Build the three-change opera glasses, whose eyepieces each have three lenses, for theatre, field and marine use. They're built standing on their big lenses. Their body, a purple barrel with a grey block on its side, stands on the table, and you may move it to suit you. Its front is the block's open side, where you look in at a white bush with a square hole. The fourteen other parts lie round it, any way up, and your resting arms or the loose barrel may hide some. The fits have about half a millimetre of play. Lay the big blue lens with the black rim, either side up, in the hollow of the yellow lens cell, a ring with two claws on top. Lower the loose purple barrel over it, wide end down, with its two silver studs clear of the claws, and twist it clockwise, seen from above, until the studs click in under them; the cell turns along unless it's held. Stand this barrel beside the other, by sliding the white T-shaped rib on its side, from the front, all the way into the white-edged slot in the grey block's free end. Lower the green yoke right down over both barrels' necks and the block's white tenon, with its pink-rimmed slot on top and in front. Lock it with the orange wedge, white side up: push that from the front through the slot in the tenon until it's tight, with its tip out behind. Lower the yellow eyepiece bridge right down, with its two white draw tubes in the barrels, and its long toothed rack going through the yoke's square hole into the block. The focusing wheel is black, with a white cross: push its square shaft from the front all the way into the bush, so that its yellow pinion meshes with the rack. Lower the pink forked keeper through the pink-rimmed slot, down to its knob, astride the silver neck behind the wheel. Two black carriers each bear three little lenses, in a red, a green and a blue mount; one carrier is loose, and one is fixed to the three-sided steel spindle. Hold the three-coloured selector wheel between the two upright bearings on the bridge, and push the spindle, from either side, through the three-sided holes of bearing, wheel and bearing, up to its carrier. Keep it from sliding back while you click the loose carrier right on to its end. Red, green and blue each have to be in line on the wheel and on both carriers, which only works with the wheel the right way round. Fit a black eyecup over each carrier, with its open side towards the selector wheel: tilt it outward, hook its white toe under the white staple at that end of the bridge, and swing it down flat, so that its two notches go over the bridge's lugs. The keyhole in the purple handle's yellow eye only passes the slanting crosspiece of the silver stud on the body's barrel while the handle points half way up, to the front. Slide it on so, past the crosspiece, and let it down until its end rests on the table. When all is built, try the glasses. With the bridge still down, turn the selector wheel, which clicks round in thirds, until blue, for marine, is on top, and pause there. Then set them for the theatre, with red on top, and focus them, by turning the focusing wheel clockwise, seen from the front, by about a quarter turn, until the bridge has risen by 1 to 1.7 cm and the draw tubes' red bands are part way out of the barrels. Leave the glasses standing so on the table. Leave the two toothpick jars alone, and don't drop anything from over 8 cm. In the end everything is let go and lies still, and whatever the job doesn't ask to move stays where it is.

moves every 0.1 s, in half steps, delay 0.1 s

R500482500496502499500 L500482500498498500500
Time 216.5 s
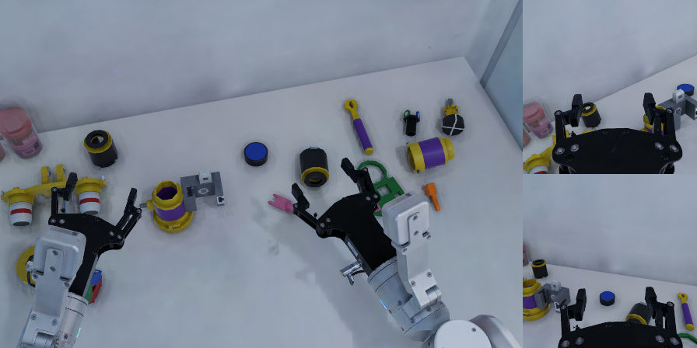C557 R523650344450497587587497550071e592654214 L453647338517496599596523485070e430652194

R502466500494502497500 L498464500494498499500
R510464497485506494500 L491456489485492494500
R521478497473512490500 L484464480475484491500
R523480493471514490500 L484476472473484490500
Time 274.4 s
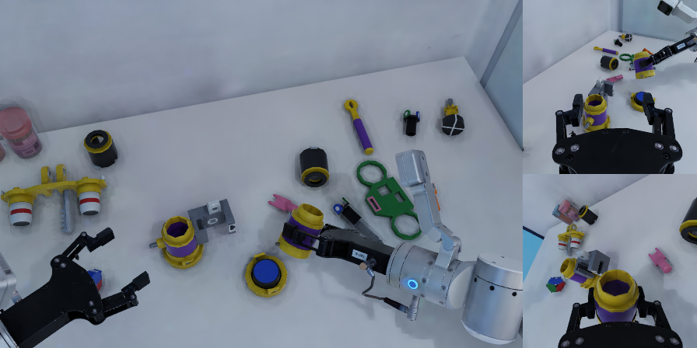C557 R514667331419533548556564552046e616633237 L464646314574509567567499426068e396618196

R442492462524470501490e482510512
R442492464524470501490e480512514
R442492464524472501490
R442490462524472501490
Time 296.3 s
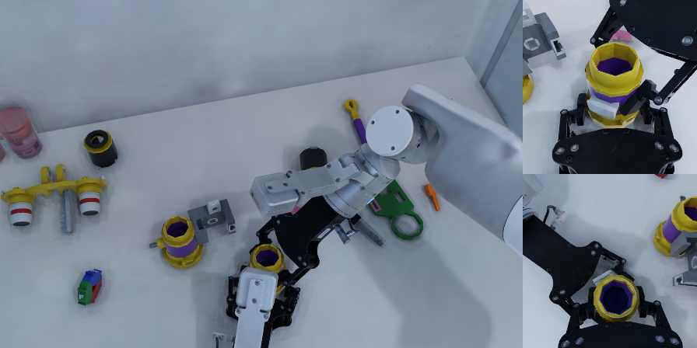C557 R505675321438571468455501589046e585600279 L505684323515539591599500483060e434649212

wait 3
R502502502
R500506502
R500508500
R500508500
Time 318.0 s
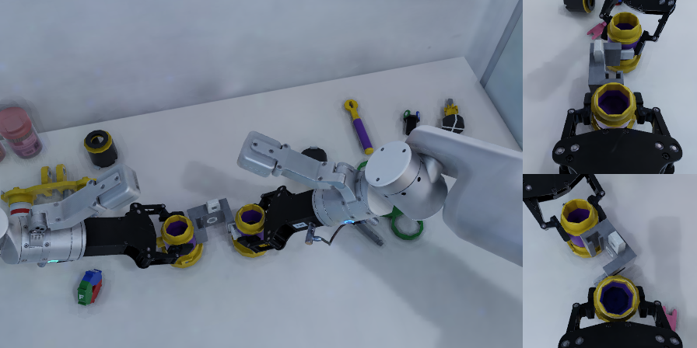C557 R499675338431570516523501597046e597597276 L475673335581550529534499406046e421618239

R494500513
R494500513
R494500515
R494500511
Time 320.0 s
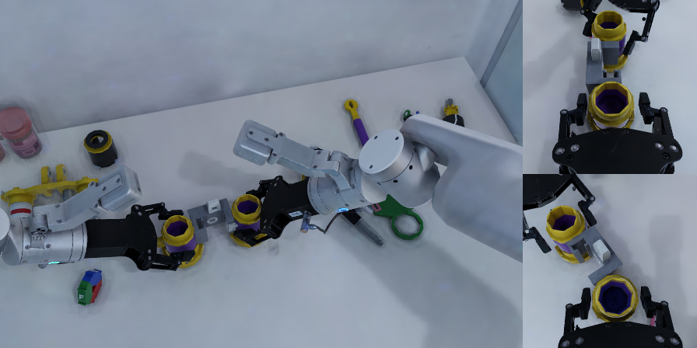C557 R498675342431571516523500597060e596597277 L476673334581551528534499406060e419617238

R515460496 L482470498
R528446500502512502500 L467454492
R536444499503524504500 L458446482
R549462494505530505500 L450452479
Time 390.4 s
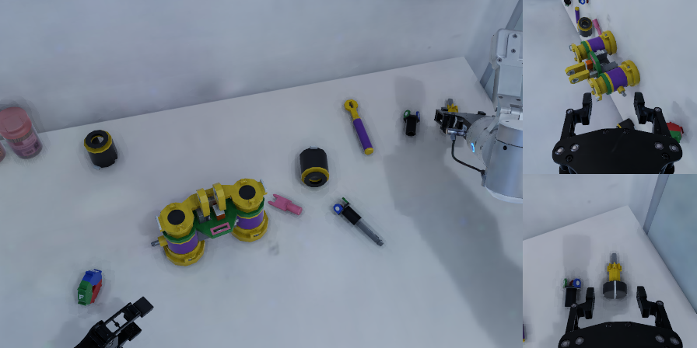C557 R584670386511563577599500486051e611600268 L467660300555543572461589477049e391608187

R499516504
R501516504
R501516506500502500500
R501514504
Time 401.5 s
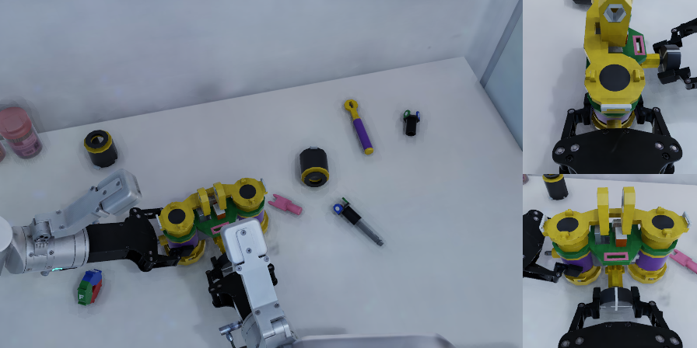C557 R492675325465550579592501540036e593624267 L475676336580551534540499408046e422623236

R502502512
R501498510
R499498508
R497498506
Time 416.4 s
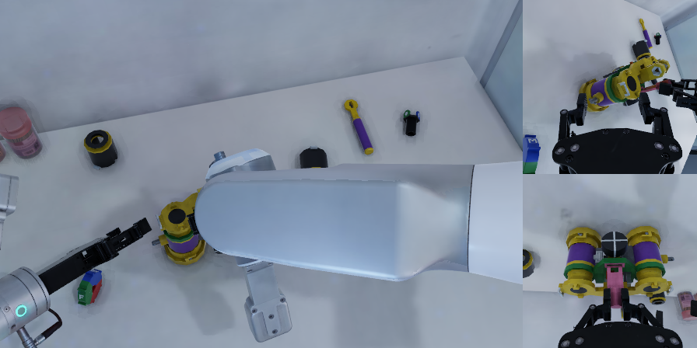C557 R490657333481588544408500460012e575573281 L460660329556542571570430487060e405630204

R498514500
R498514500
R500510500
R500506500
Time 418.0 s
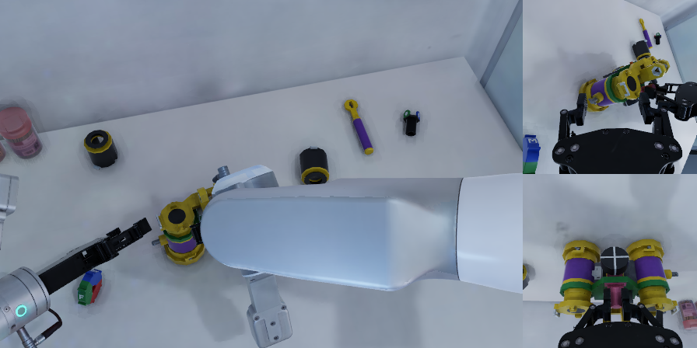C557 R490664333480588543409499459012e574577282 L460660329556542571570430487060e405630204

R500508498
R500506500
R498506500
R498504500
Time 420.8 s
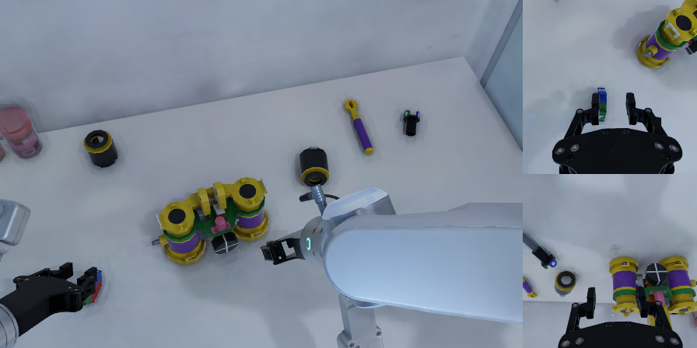C557 R515660325480588544409500459048e599573275 L444665315526569568596487476029e396619197

R508502499 L494510497499502510500
L496512501501500510500
L498514502501502510500
L500514502501502508500
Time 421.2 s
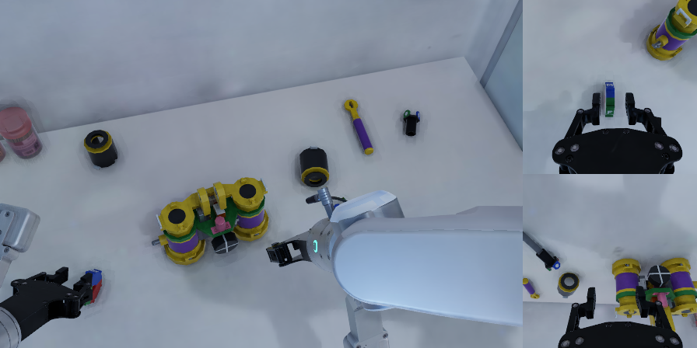C557 R515660325480588543409499459048e600574274 L443667315522571567597495475029e396619198

L498514502501502508500
L498510502499500506500
L498504502
hold
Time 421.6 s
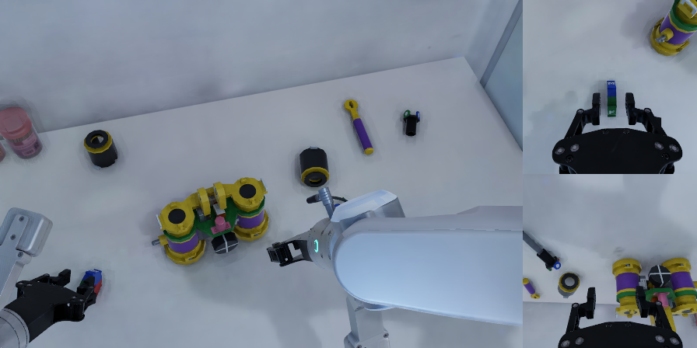C557 R516660325480588543409499459048e601574274 L443669315520571567597498474029e397619198

hold
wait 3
L501516506
L503526510
L505526509500502500500
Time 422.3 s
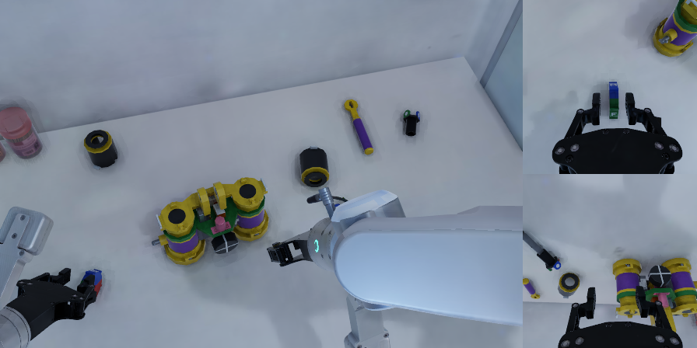C557 R516660325480588543409499459048e601574274 L443671317519571567597498475029e397620199

L503520506
L501518504
L503514504
L503514504
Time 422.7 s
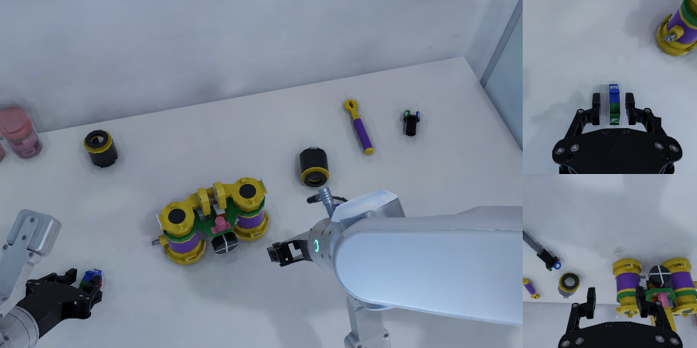C557 R516660325480588543409499459048e601574274 L443675318519571567597498474028e398621200

L503514504
L501512504
L502510502
L504508503
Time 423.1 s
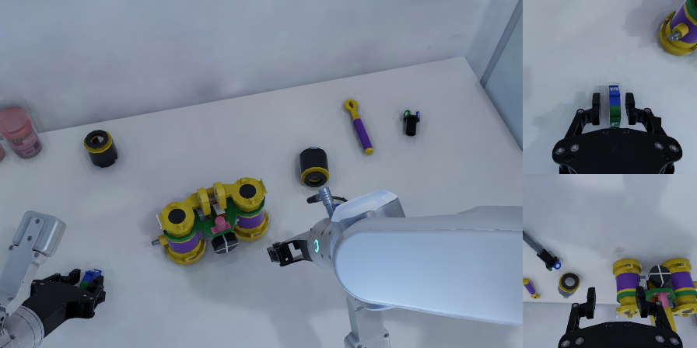C557 R516660325480588543409499459048e601574274 L443677319520571567597498474028e399622201

L504506503500500500472
L502504500500500500472
L500502500500500500485
L500502500500500500490
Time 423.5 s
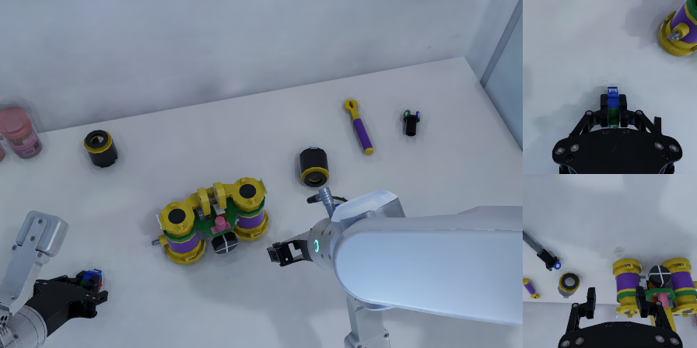C557 R516660325480588543409499459048e601574274 L444678319520571567597498474012e399622201

L500502500500500500490
L500502500500500500490
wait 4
R514500502 L502480498500502500490
R529500506 L504458499500504500490
R537498509 L531450496502512500490
R537498509 L555452493504520501490
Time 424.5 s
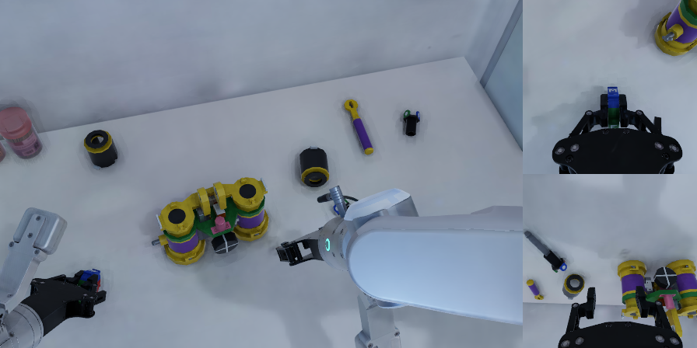C557 R520661326480588543409499459048e604574273 L446673318522572566596498471012e399621202

R533498508 L560462488502520500490
R528498506 L562474486502518500490
R522498505 L571484485502520500490
R522498505 L577488482502522498490
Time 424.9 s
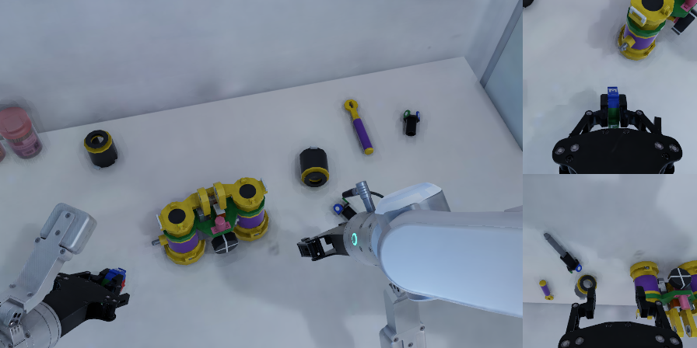C557 R527661327480588543409499459048e609574270 L460669314532572562590498456012e399620204

R514498504 L550488490502514498490
R504498503 L550490488502514500490
L565490484502520500490
L579490480500522500490
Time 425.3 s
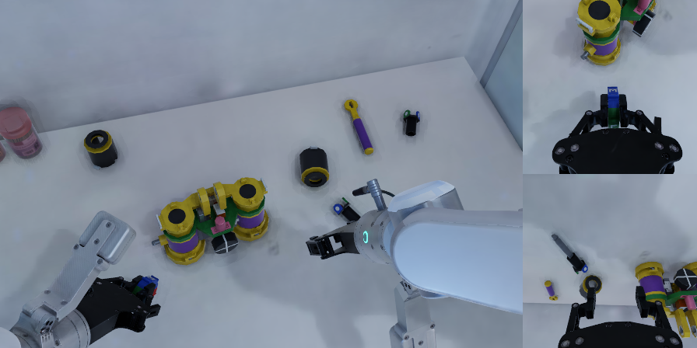C557 R528661327480588543409499459048e610574269 L470668312538571559585498447012e400621207

L548490490502514500490
L552492491502514498490
L562496486502518500490
L573496481502522500490
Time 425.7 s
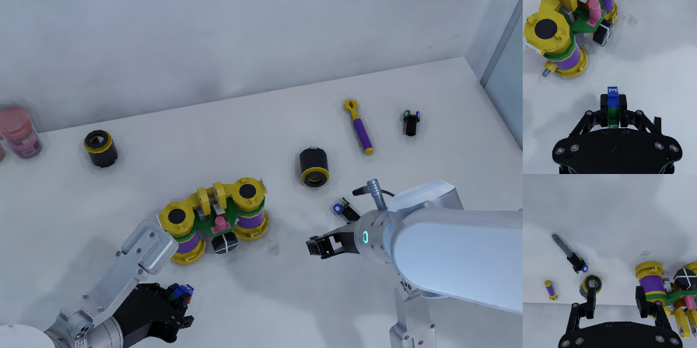C557 R528661327480588543409499459048e610574269 L481668309544572554578499438012e402622210

L550494488502514500490
L538504491500512500490
L536512491500512500490
L531514492502510500490
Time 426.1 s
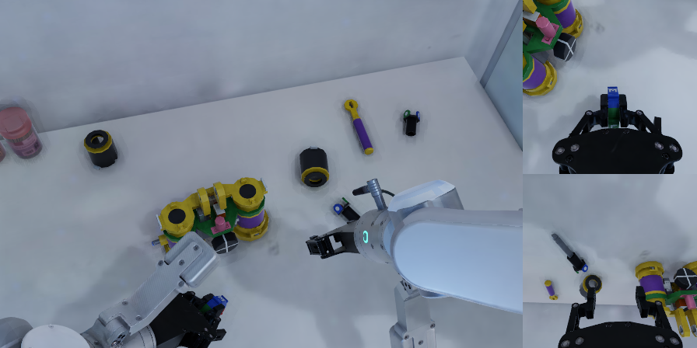C557 R528660327480588543409499459048e610574269 L491670306550572549571499430012e404623214

L527510495502510500490
L519506496500506500490
L508506501
L502508502
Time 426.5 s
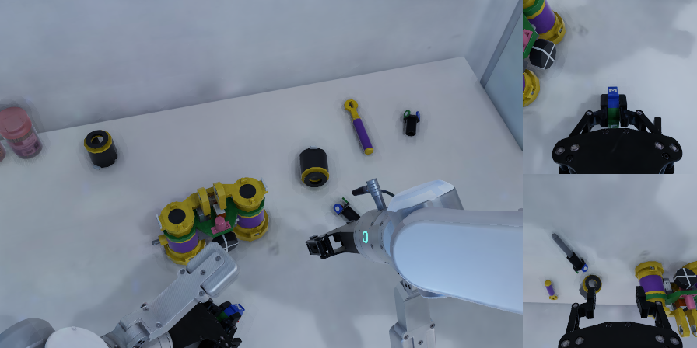C557 R528660327480588543409499459048e610574269 L494672305551572547569499427012e405624216

L502512502500502498490
L502512500
L500512500
L502512500
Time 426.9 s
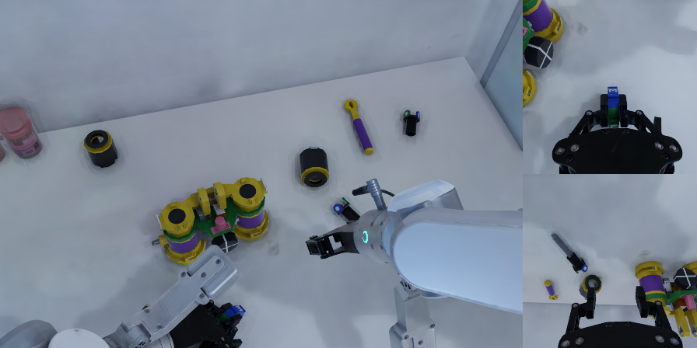C557 R528660327480588543409499459048e610574269 L494675306552571547568499427012e406624216

L502506500
hold
L502496500
L502496500
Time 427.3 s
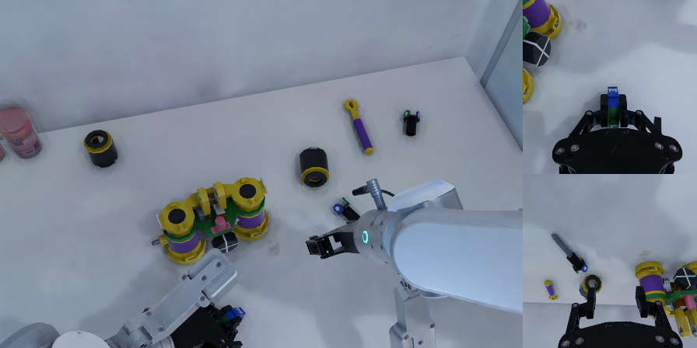C557 R528660327480588543409499459048e610574269 L494676306552571547568499427012e406625215

L502496500
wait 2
L502502500
L502504498
L500508498
L498510500
L498510500
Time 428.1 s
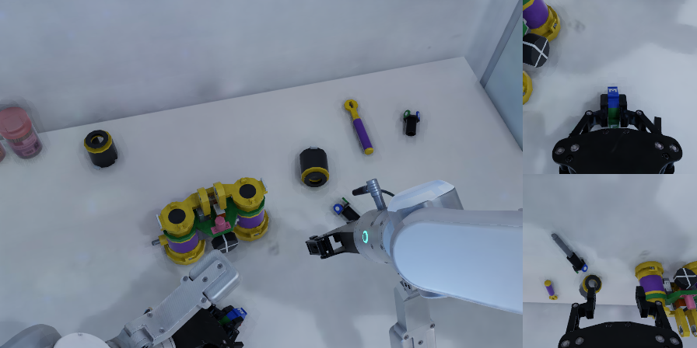C557 R528660327480588543409499459048e610574269 L494677305552571547568499426012e406625215

L498510500
L500506500
hold
hold
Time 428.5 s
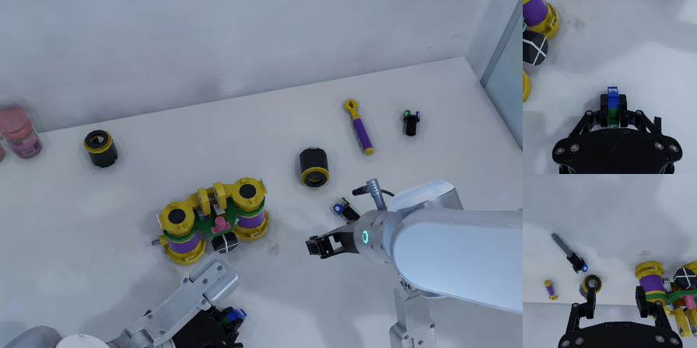C557 R528660327480588543409499459048e610574269 L494678305552571547568499426012e406625215

hold
hold
L498502500500500502516
L498502500500500502516
L500502500500500502513
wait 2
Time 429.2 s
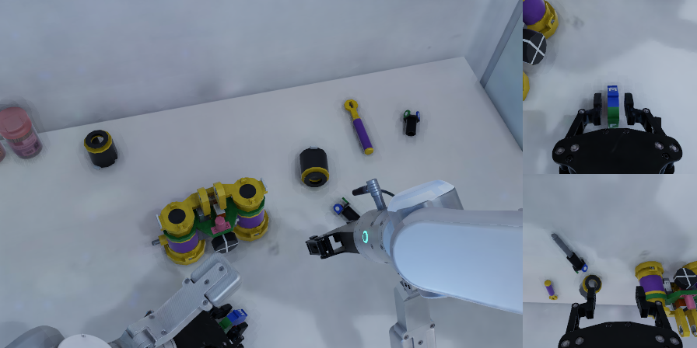C557 R528660327480588543409499459048e610574269 L495678305552571547568499426026e406625215

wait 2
R503502504495514505500 L495480495
R507504509492530511500 L489458489500500498500
R511504511492534513500 L483436492508510497500
R509506507490532513500 L475432493514518498500
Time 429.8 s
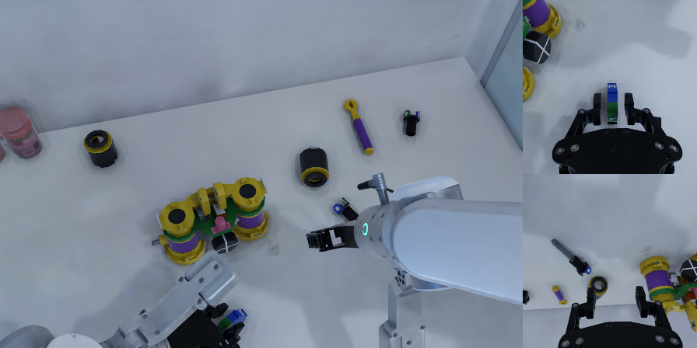C557 R528661328481588543404491475048e610575269 L493671303554570546565500424026e403622214

R507504507495520507500 L478452499510512499500
R509504507495520507493 L475456505512514500500
R511506508491528511493 L472444511518524498500
R511506508493522507495 L470456512514516502500
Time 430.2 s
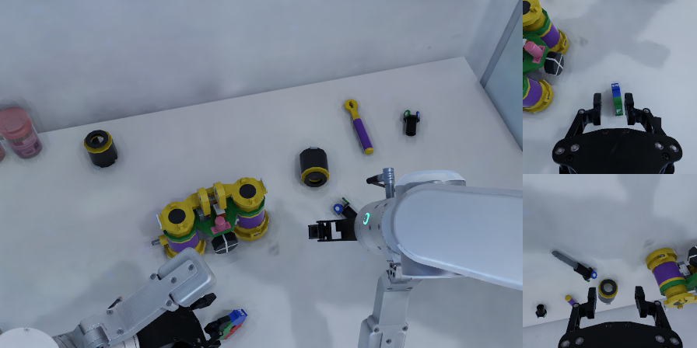C557 R530661330482589541402483495043e610576270 L487659304562564546553509416026e398614211

R509504509495522507495 L467460518514514502505
R509506507492528511500 L467450520518524498505
R509504507495520507500 L467462522512516500500
R511506508493522507500 L467462522512514502500
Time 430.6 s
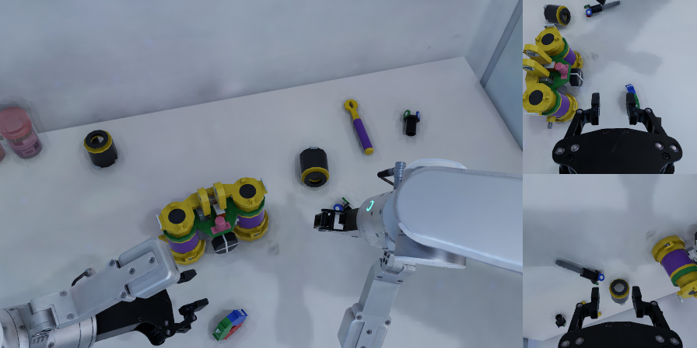C557 R530662331483590541403477509039e610578270 L482652308567560544543516411031e396610210

R511506508491530511500 L467448522518522500500
R509504507495522507500 L469460520514516500500
R509504507495522507493 L467460522514516500505
R511506508491530511493 L465450522518522498505
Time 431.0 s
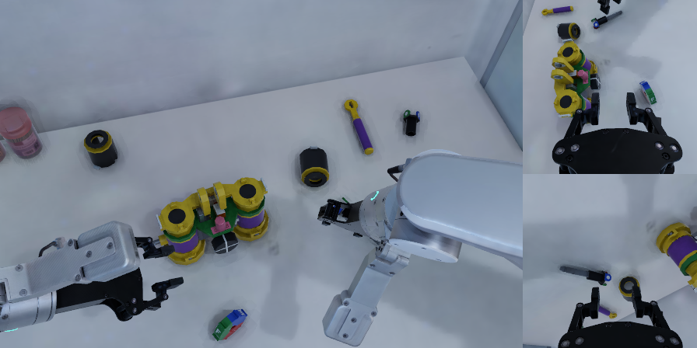C557 R532663333484591539409471531035e610580270 L476642311575555538527527408034e395606212

R509506505493520507495e504518499 L473462521512512500500
R509506507493520507500e504520499 L482474516508508501500
R511508508491530511500 L484470512510514499500
R513508510490536513500 L487478510506508499500
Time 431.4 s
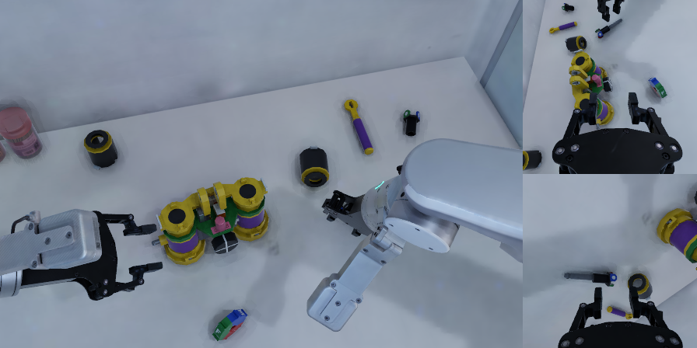C557 R533663334484592537417467546032e610582270 L472637314578552535520534408035e396605213

R511508509490536513500 L493492507
R513508510490534513500
R511508509490534513500
R511508509490536513500
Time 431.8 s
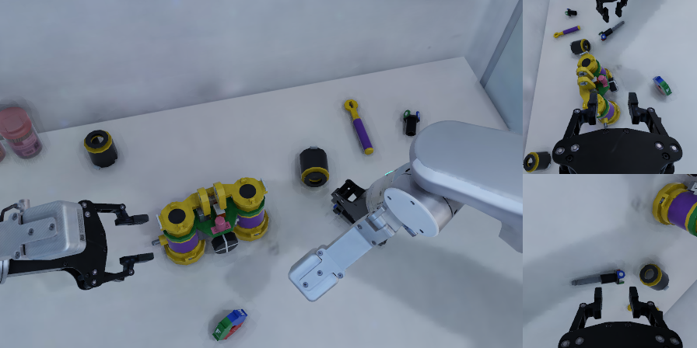C557 R535664336484593535436464568032e610585270 L471636315578552536520534408035e396605214

R511508509490534515500
R509508509490534515500
R511508509490536513500
R511508509490534513500
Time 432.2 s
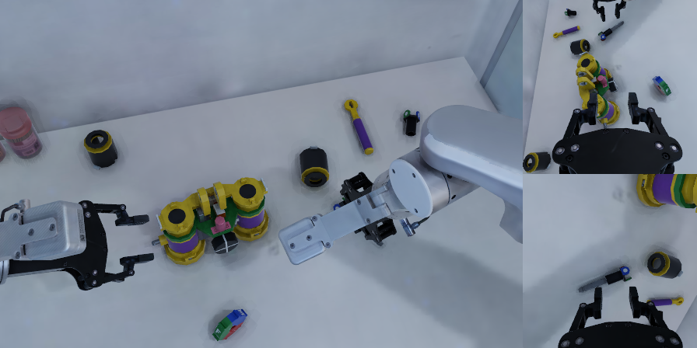C557 R537666338483593532462464585032e610588270 L471636314578552535519534408035e396605214

R509510509490534513500
R509510511490534513500
R507510509490534515500
R507510509490534515500
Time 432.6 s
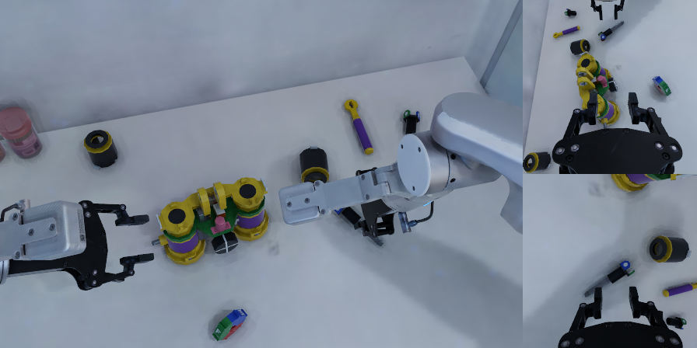C557 R538667340482594530486467593032e610591270 L471636314578552535519534408035e396605214

R509510507490534513500
R509510509490536513500
R507512507490534513500
R505514507490534513500
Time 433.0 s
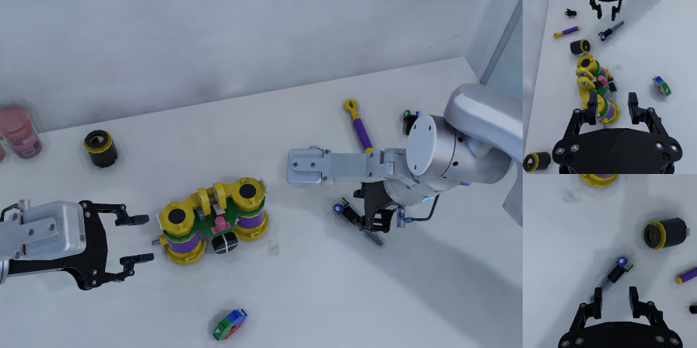C557 R539668342480594528517475595032e610595269 L471636314578552535519534408035e396605214

R505514507490534515500
R505514507490534515500
R507514505490536513500
R503516504490534513500
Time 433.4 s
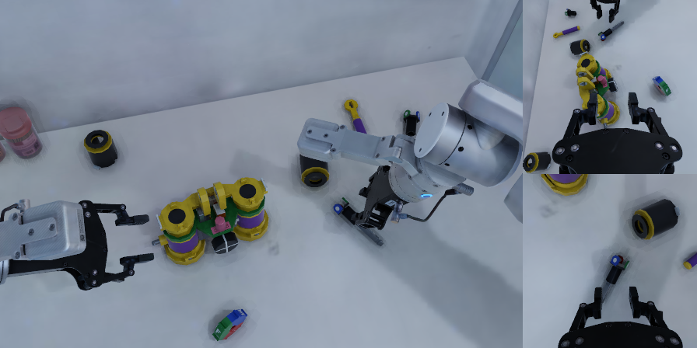C557 R540670344478593528540482590032e609601268 L471636314578552535519534408035e396605214

R502518502488534515500
R502518502488534515500
R500518502490534515500
R498520500490528513500
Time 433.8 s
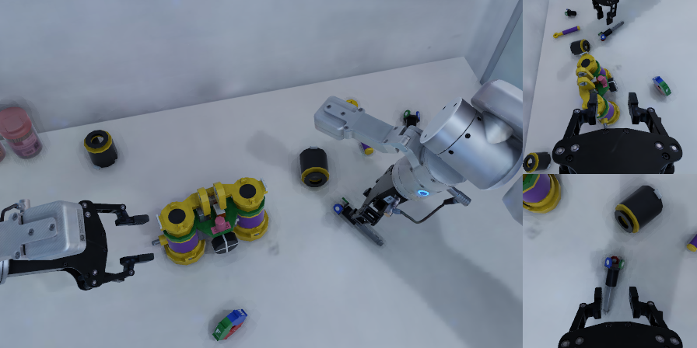C557 R540673345474593527564495576032e608608267 L471636314578552535519534408035e396605214

R498522498493520509500
R502516502495516505500
R500510498497508504500
R502504500
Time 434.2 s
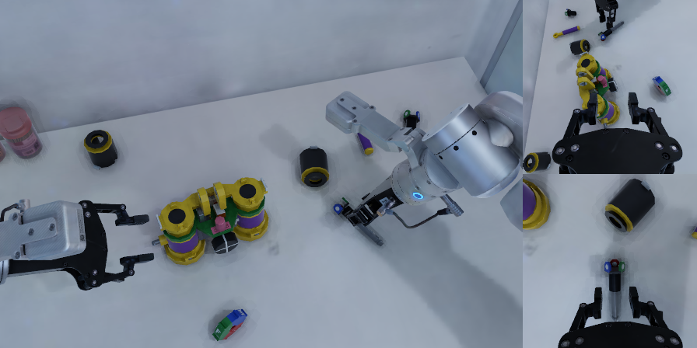C557 R540675345473593527571500570032e607611266 L471636314578552535519534408035e396605214

hold
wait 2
R500516502
R499528504
R498530500
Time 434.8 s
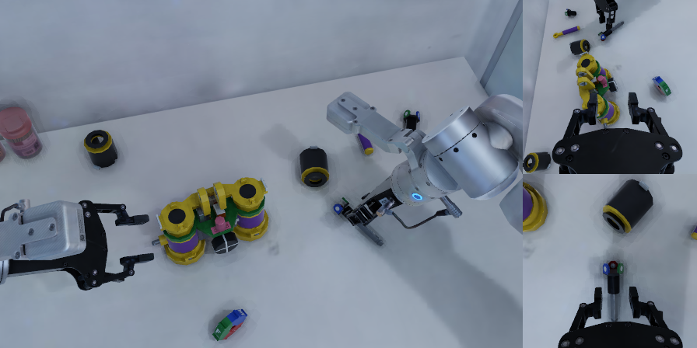C557 R540678346473592528571500570032e607611266 L471636314578552535519534408035e396605214

R496524497e495488507
R496520499e497484510
R505514507
R503512506
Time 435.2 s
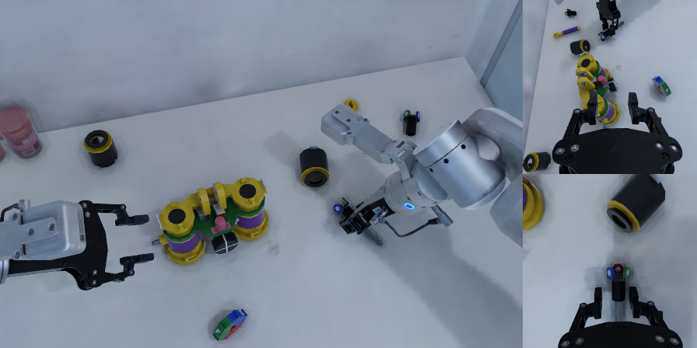C557 R539682346473592527571500570032e606610267 L471636314578552535519534408035e396605214

R500514502
R498512500e497486508
R498512500e499482510
R505506505
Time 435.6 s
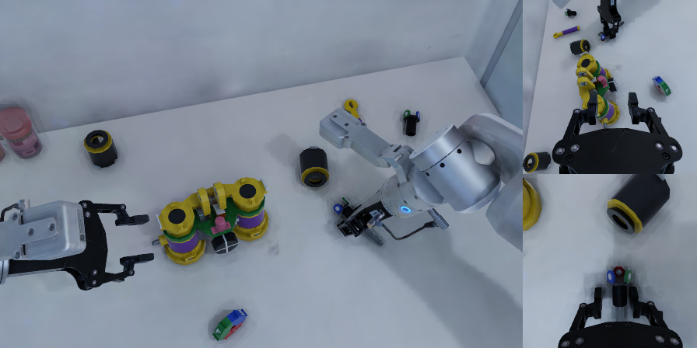C557 R538684345473592527571501571032e606609268 L471636314578552535519534408035e396605214

R505502505500502498467
R504502503498502498467
R502502500500500500480
R500500500500500500484
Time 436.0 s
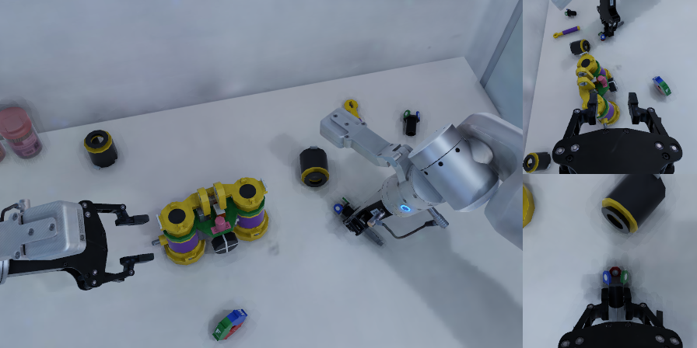C557 R539685346474593527571500570017e606608268 L471636314578552535519534408035e396605214

R500500498500500500484
R502500500500500500484
R500500500
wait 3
R500478500502498500490 L512506504
R498456500506494499490 L521514509
R479440493518484500490 L525518509
